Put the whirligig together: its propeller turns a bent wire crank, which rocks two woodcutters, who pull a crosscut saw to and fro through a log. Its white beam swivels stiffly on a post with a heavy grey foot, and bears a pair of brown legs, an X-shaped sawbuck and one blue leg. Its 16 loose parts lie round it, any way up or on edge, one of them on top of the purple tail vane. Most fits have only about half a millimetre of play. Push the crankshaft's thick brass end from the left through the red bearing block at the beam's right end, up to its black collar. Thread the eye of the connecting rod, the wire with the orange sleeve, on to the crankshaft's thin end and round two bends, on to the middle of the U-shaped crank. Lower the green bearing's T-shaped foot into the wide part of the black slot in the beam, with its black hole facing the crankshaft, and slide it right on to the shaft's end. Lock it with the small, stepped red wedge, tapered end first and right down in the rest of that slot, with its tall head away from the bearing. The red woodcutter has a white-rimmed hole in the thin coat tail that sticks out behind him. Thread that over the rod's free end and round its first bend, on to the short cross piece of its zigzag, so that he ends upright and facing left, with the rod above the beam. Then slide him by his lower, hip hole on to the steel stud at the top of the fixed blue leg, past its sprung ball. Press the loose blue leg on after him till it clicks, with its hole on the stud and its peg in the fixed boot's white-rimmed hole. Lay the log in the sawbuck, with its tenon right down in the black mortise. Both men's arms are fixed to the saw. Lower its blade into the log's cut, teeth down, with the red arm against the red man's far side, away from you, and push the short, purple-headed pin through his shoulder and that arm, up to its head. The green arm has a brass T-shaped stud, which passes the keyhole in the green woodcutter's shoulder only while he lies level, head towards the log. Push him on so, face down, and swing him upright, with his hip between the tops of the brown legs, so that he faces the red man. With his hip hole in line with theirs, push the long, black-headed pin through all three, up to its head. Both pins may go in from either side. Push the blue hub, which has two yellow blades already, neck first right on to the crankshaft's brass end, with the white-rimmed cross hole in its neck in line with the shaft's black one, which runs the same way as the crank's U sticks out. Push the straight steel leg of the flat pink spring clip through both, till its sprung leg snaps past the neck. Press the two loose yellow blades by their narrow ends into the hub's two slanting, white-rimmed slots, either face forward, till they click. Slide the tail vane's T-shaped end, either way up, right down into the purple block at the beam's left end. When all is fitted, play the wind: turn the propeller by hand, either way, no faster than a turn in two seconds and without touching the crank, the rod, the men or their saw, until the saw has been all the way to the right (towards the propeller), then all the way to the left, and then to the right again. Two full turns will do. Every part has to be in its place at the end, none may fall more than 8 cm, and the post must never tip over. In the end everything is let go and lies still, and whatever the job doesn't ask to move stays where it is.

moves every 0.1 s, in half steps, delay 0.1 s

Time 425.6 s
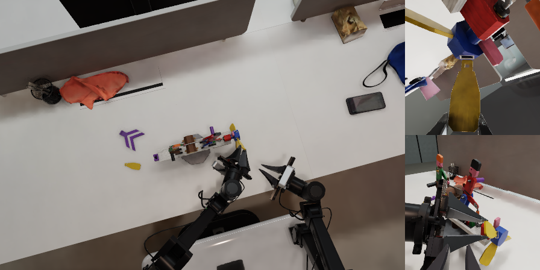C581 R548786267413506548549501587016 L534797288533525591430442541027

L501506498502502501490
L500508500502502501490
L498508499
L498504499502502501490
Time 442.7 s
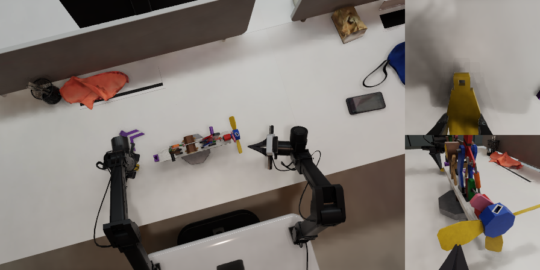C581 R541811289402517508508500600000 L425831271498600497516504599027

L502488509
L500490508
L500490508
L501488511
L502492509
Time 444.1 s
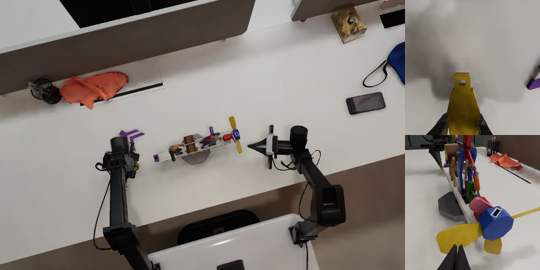C581 R540807291402517507507500600007 L428826272499600503514498599027

R467418534478504490500 L579420492531478492490
R462398524475506487500 L590410482537474486490
R461392514471508485500 L595408475540474482490
R454392495465510484507 L601408467541472474490
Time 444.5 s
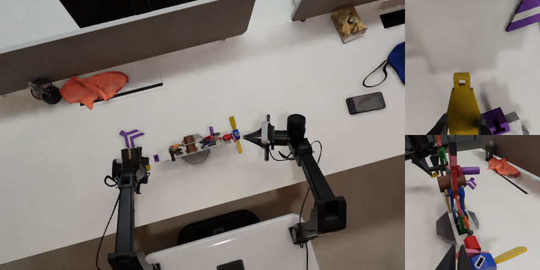C581 R532786296403523506508510599005 L444808268504597525500475597027

R449396483461512483507 L606406464542472468490
R428416467450518477508 L604404501538474463490
R414432459443524473505 L601402539534478460490
R413442446441530473500 L600402558529482458490
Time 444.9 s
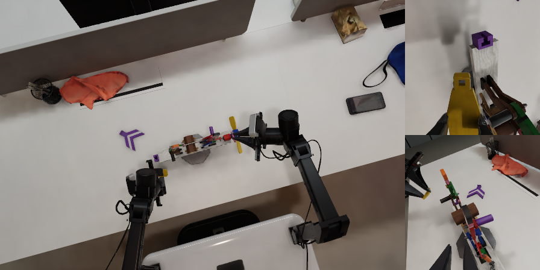C581 R518766290406535505517532593015 L464789266517585549480454587027

R425444441445534474500 L601398556525486457490
R443448444452534478500 L601400548520490458490
R459454449459532482500 L598406536516492457490
R477470464470528487500 L585418524513494462490
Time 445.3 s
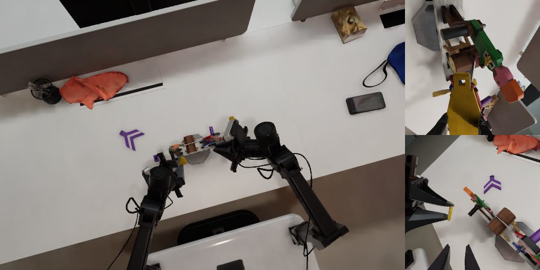C581 R504754278413548507536553577015 L482770274533571562462450578027

R487480473480522490500 L574428519512494466490
R498494493490516493500 L556446514508496473490
R502500501495508496500 L544458513504498478490
R504504507499506498500 L524478509502500486490
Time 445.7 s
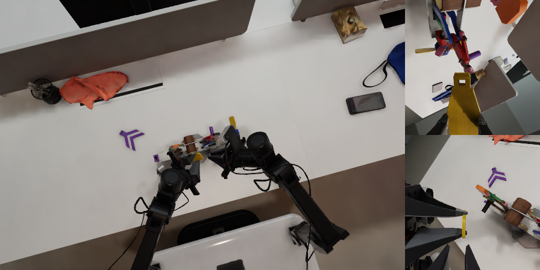C581 R502751274415552510544559568015 L493758276543561567452453574027

R504502507 L512492508502500494490
R504502507 L507500506
R502502507 L504500507
R503502505 L504500507
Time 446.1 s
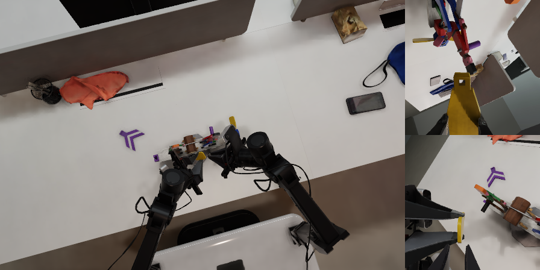C581 R502752275415552511545559567015 L494757276544560567451454574027

R501500504 L504500507
L502500507
L501500504
hold
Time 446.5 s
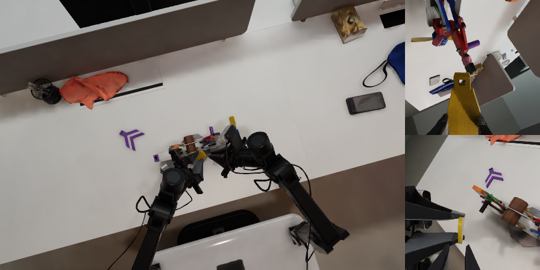C581 R503751275415552511545559567015 L494757277544560567451454574027

hold
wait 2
R491506502
R482512503
R476514504
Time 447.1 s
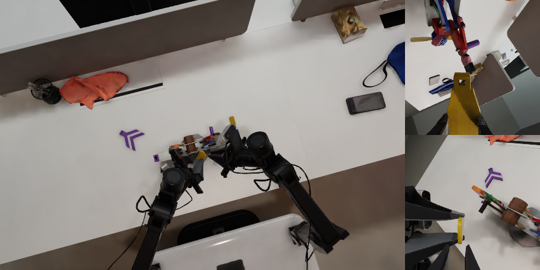C581 R502752275416552512546559567015 L494757277544559567451454574027

R475512501
R483508501
R485508502
R487510502502498501500
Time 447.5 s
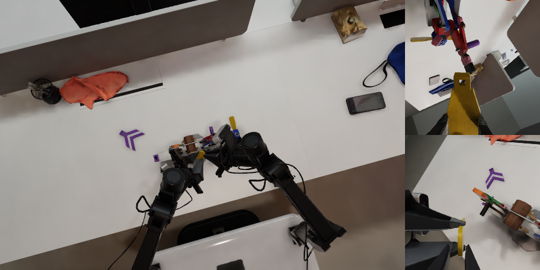C581 R499754276416552512546559567015 L494757277544559567451454574027

R485510502
R485510502
R483508501
R483508501
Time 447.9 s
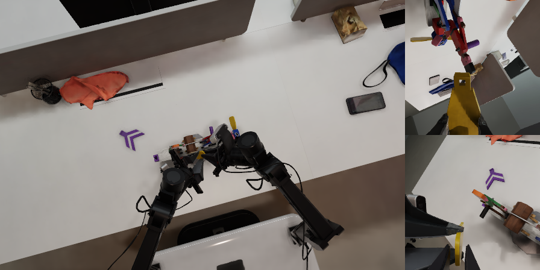C581 R496755276416552511545558567015 L494757277544559567451454574027

R489506501
R496502501
hold
hold
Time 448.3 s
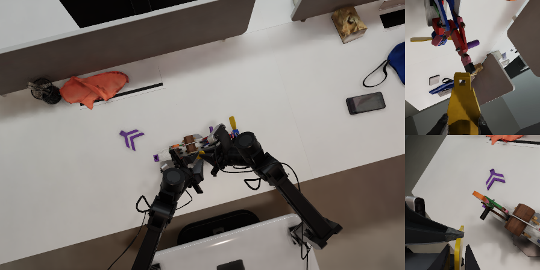C581 R495756276416552511545558567015 L494757277544559567451454574027

hold
hold
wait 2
R498500499500500500484
R500500500500500500484
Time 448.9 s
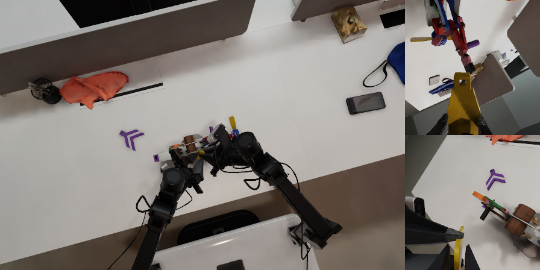C581 R495756276415552511545558568006 L494757277544559567451454574027

R500500500500500500494
hold
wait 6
L500500500500500500514
L500500500500500500512
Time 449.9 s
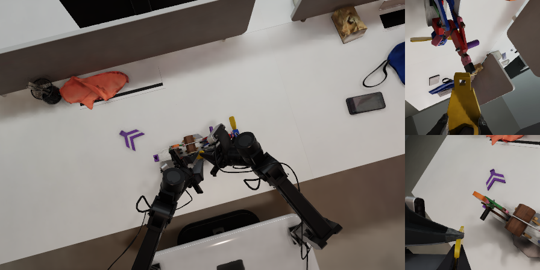C581 R495756276415552511545558567003 L494757277544559567451454574027

L500500500500500500511
hold
hold
hold
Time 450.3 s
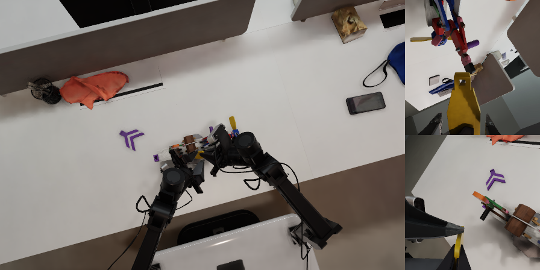C581 R495756276415552511545558568003 L494757277544559567451454574038

hold
L492488485
L481476472
L476470462
L476470462
L488486476
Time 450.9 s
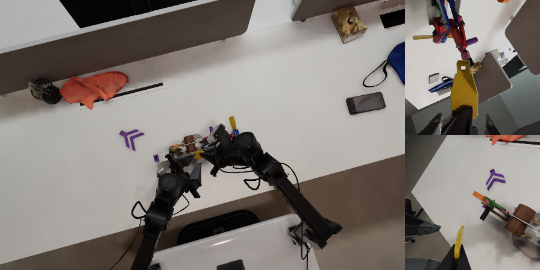C581 R495756276415552511545558568003 L491752272544559568450453573038

L496496486
L500502494
L500502494
L499500496
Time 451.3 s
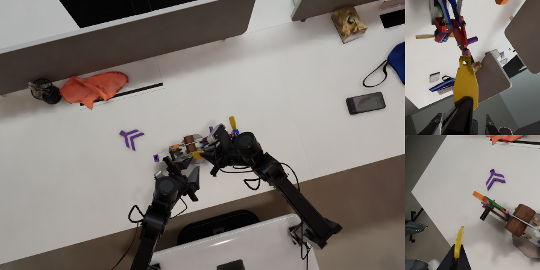C581 R495756276415552511545558568003 L490751271544559568450454573038

L499500496
L499500496
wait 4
R515512513505504491497 L495506480505506510500
R532524526509506482497 L491510460511510520500
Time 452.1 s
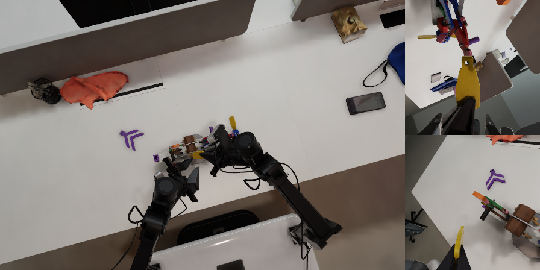C581 R495756276416553511546558568003 L490752269544560567452453574038

R557540539516508467497 L482522432522518540500
R576546549520508458497 L476532416529524552500
R583548543520504454497 L485544429534530564500
R584546534517500455497 L497548451536534571500
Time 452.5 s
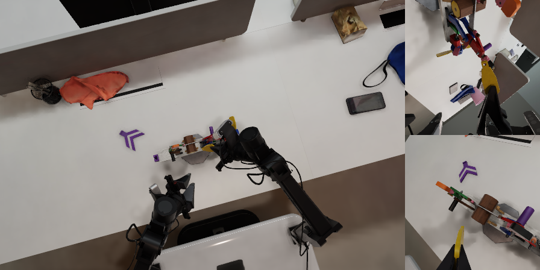C581 R508764284431569522560539570003 L487757253538561569480432571038

R584542526513496454497 L521550479535536574500
R587540523511496455497 L535544495534534576500
R578550526507494454497 L541538501535534574500
R567558534506492456497 L539538501534534576500
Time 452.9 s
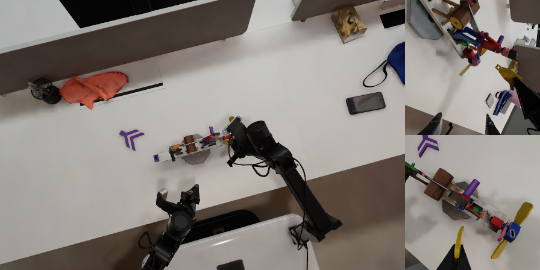C581 R522772289451584525567517573003 L494767249528561574530421554038

R545568540503490461497 L539534495534532576500
R532570542503492468497 L539532488534532576500
R519558535503492476497 L537526486534532576500
R516544530501494482497 L538524484534530576500
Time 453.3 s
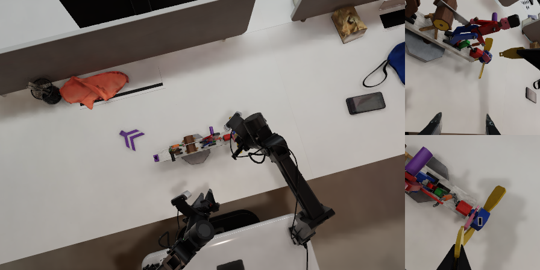C581 R529785296469592524565502576003 L503774245520557580573437526038

R512534524502496486497 L555516510534528578500
R511532520501496488497 L573512537534528578500
R507530512502498492497 L579510558530522569500
R504534507 L577506566527518560500
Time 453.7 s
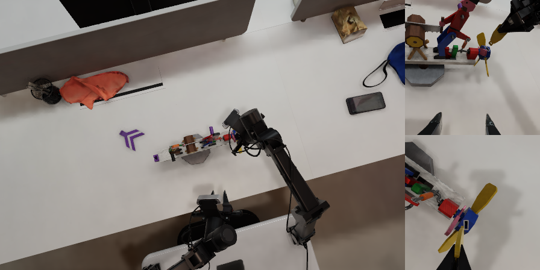C581 R530791300474594523563498578003 L516779249512549587597476500038

R501522504 L558506552519512543500
R501504504 L540504536513508533500
R501496502 L517498520510502517500
R502496501 L504496509506498508500
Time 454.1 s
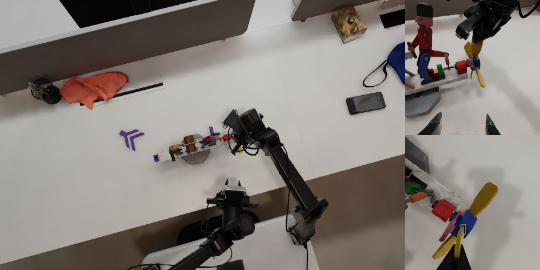C581 R530794300475594523563498577003 L525781256509544589600498491038

R502498501 L497496503
R502498501 L498496501
hold
hold
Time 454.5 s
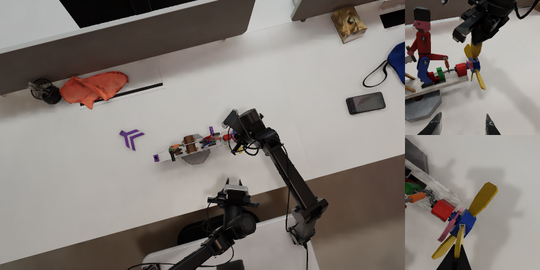C581 R530794300475594524563497577003 L524781256508543590600498492038

hold
hold
hold
hold
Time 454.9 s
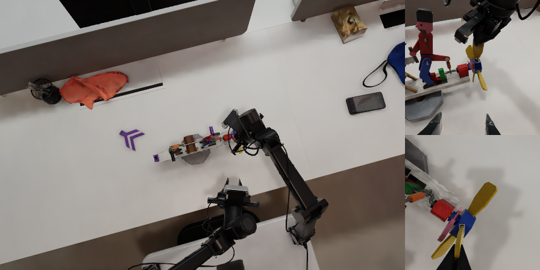C581 R530794300475594524563497577003 L524781257507543590600499493038

hold
hold
R501500498
R501502498499504502497
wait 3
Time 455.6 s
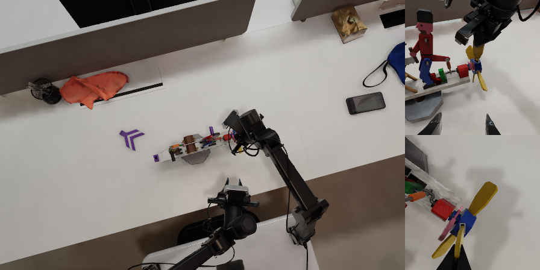C581 R530794300475594524563497577003 L524781257507542590600499493038

hold
R500502500
R500504500
hold
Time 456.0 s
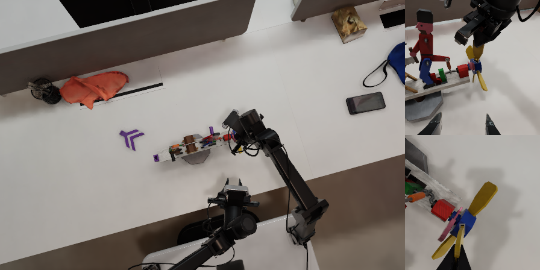C581 R530794300475594524564497577003 L524781257507542590600499493038

hold
R500502500
hold
R500504500
hold
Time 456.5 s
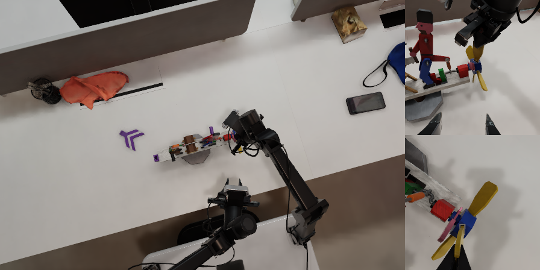C581 R530795300475594524564497577003 L524781257507542590600499493038

R500504500
hold
R500504500
hold
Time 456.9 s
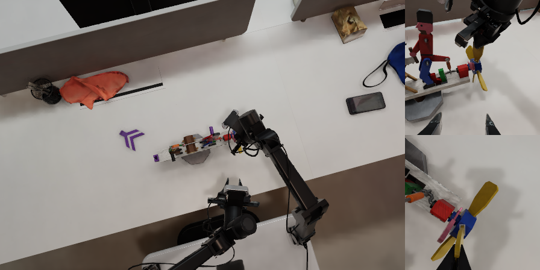C581 R530795300475594524564497577003 L524781257507542590600499493038

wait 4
R499502502
R499504502
R499506502
R499508502
R499506502
